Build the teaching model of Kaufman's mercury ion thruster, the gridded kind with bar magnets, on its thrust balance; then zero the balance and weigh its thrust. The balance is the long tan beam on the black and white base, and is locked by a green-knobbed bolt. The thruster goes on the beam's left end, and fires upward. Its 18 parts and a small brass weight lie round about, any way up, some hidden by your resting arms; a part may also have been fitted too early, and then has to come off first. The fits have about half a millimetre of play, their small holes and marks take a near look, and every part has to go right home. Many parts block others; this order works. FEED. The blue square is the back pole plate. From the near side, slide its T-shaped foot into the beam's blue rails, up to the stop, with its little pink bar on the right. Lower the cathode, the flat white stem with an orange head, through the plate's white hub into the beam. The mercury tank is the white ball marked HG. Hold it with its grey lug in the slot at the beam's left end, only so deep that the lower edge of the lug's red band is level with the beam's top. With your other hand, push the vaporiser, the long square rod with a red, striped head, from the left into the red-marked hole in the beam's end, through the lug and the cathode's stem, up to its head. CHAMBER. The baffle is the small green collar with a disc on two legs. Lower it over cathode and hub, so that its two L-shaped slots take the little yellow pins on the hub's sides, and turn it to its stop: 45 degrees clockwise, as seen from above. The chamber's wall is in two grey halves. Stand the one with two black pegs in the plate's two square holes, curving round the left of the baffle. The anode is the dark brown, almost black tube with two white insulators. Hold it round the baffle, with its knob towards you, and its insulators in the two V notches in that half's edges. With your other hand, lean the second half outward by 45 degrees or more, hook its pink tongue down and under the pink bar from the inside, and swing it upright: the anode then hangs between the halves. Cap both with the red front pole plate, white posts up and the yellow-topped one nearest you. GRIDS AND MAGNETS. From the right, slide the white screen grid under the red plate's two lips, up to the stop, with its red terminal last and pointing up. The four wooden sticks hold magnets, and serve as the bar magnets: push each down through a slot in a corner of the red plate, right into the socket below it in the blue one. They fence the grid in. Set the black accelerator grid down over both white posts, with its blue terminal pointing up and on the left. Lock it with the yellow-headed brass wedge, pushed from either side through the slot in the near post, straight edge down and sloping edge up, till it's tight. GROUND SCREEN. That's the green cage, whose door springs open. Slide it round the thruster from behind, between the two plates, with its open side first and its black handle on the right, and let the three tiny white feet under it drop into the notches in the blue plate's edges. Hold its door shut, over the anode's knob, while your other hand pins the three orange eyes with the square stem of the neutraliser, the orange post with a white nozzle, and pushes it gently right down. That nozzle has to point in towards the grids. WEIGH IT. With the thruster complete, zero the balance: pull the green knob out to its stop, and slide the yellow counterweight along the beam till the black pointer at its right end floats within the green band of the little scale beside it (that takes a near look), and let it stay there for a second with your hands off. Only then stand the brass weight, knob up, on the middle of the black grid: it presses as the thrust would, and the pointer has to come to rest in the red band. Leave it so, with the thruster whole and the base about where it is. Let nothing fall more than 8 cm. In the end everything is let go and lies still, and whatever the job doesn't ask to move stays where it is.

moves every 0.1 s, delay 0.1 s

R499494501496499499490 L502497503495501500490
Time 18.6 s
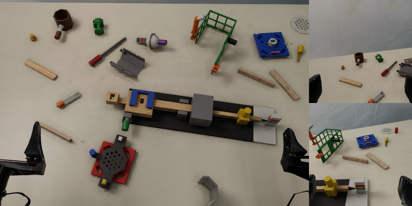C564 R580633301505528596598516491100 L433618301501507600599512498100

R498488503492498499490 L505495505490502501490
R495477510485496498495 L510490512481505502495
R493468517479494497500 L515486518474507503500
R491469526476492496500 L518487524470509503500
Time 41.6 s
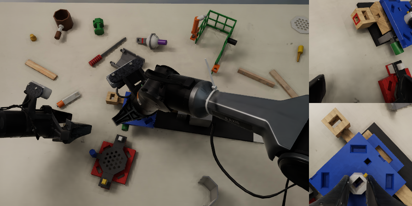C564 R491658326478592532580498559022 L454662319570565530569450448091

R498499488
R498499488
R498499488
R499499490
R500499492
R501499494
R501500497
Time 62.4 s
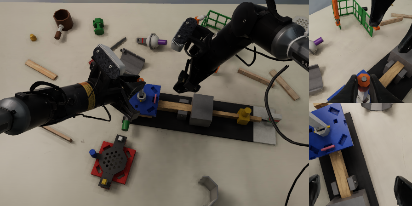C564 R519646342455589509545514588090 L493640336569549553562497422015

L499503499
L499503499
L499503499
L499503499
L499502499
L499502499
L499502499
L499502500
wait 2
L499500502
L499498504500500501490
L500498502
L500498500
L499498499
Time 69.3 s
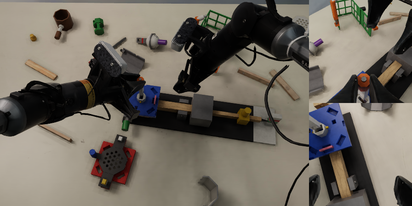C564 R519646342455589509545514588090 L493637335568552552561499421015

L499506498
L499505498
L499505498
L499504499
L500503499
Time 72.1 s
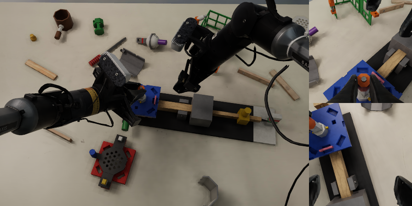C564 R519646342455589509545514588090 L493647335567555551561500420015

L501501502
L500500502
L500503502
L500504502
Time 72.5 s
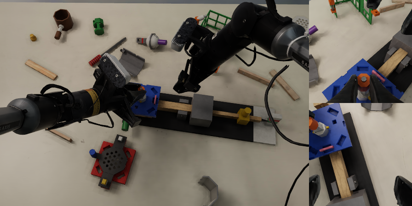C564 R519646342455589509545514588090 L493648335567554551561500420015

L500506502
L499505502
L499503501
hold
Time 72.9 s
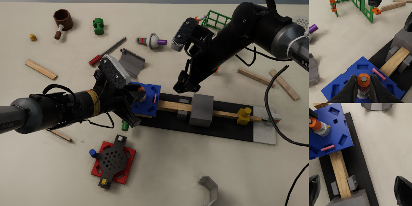C564 R519646342455589509545514588090 L493650336567554551561500421015

hold
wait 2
L500502500501500499490
L501505500
L501507500
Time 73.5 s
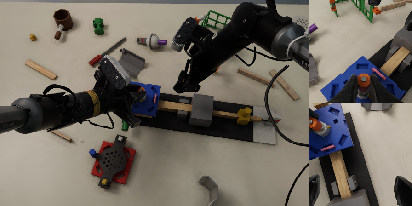C564 R519646342455589509545514588090 L493650336567554551561500420015

L500508501
L500506501
L500504501
L500503501
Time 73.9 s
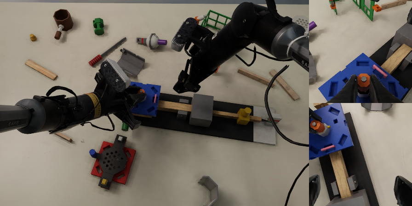C564 R519646342455589509545514588090 L493653335567553552561500420015

L500503501
L500503501
L500503501
L500503501
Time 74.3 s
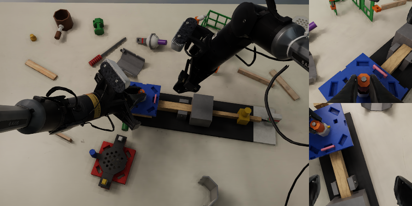C564 R519646342455589509545514588090 L493653335568552552561500420015

L500502501
L500502501
L500502501
L500502501
L500502501
L500502501
L500502501
L500502501
L500501500
L500500500
L500500500500500500517
L500500500499500500517
L500500500499500500513
L500497501
L500496501
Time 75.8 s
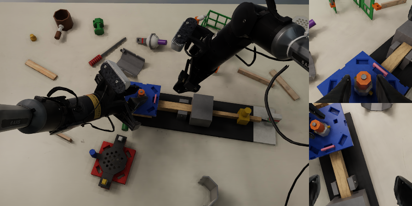C564 R519646342455589509545514588090 L493654335568553551561500420031

L500496501
L500497501
R505506508504500495460 L496493499
R509511516508500491460 L492490496
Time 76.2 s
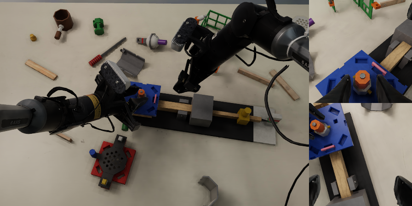C564 R519646342455589509545514588083 L493654335568553551560499420031

R515517533518499484466 L483486491
R519520548526498479485 L476486485500500501500
R513514558532494478495 L464491487502499505540
R506508562535490479500 L455496492503498510540
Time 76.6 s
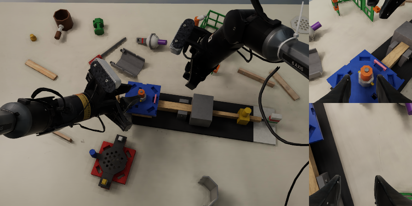C564 R524652352470592525544490589042 L487649333567553552561501420039

R491498559537485483500 L440505501505496517540
R479491555537481486500 L430511507506495522525
R468489544533478491500 L425514507506495525512
R461490535530477493500 L424514505505496526500
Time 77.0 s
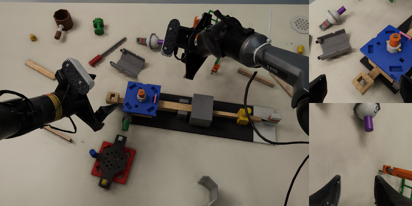C564 R522654370480581555523450583041 L468649334554560559563516424089

R466500521521482496500 L438511501504497522500
R473509512513487499500 L453509498502498518500
R483513504506492501500 L474506496501500511500
R489514500503495501500 L488504496500500505500
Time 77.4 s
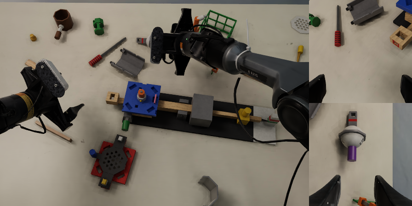C564 R513655378473569567506432573041 L448652336537568563561534428090

R494509498 L497502496
R495505497 L499502496
R496503497 L500502496
R496502497 L500502496
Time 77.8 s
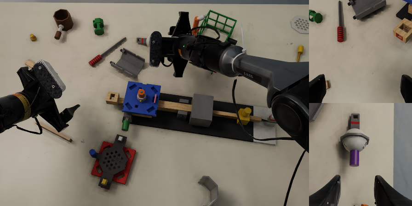C564 R512657379471568568505430571041 L446652335535569563560535428090

R496502497 L500502497
R495502496
R496502497
R498501498
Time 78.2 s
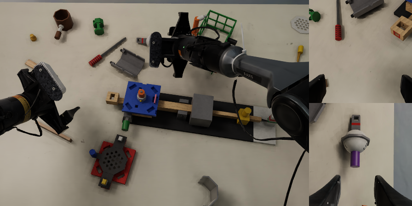C564 R512658378470567568504430571041 L446653334535570563559535427090

hold
hold
hold
hold
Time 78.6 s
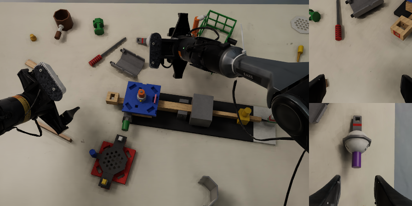C564 R511658378470567568504430571041 L446653334535569563559536428090

R498504504499501500500
R495508507
R492514514499501499500
R491517520
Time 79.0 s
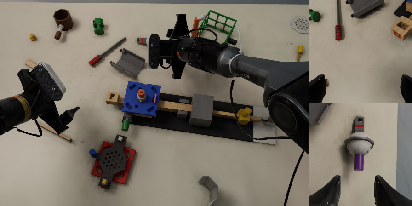C564 R510660379470568567503431572041 L446653334535569563559536428090

R493517522
R496516521
R498510516
R500506511
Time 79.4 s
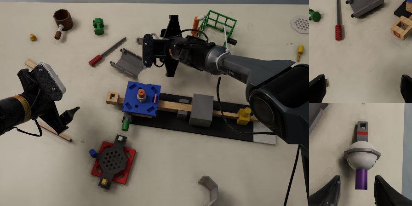C564 R506667384470569566503431573041 L446653334535569563559536428090

R502501508
R504498506
R504497505500503499483
R504497504500503499483
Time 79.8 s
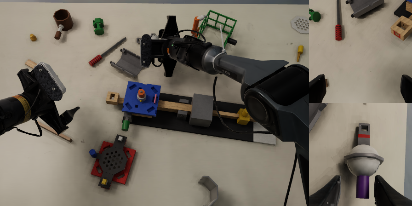C564 R505669385470569566502431573037 L446653334535569563559536428090

R504497504500502499492
R503497503
R502498503
R502499502
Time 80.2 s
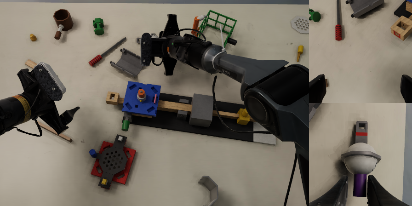C564 R506668386471569566502431572025 L446653334535569563559536428090

R502499501500501501476
R502500501500501501476
R502501500500501500487
R501501500500500500487
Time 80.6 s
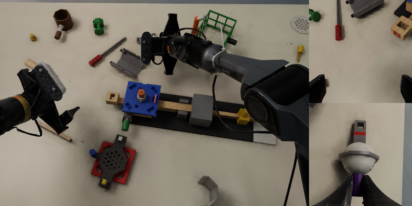C564 R506668387471569567504431573015 L446653334535569563559536428090

R501500500500500500487
hold
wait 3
R500495500
R501490500
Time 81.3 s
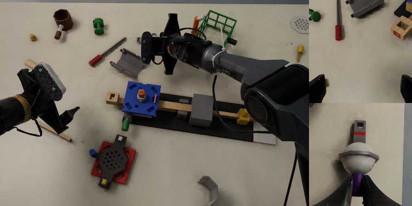C564 R506668387472569567504431572014 L446653334535569563559536428090

R501480500
R500470499500502501490
R497464497498507507490
R492462496496511514490
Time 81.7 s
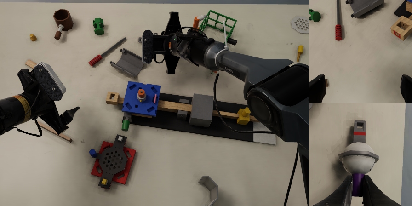C564 R508665386473571565504433574014 L446653334535569563559536428090

R488469492492519523490
R485476488488524528490
R484481485485529532490
R482483483483531534490
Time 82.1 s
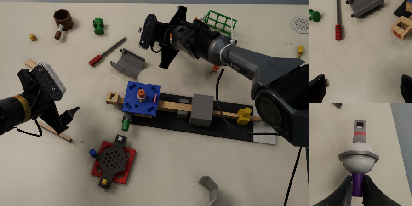C564 R507659383473572564534445577014 L446653334535569563559536428090

R481482482482532535490
R481482482482532534490
R480483481481531533490
R480483480480531533490
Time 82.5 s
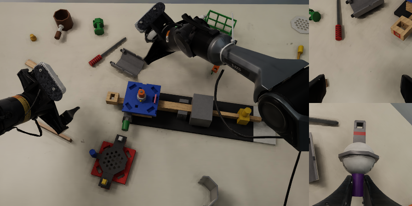C564 R503657377470575559575480563014 L446653334535569563559536428090

R479483478479531533490
R479482478479531532490
R478483477477531531490
R478483476476531530490
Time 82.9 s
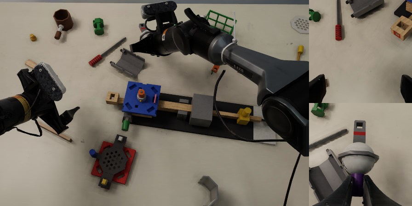C564 R497654371465578552593520531014 L446653334535569563559536428090

R477483474475530530490
R476480474475530530490
R476479474474529529490
R476479473473529528490
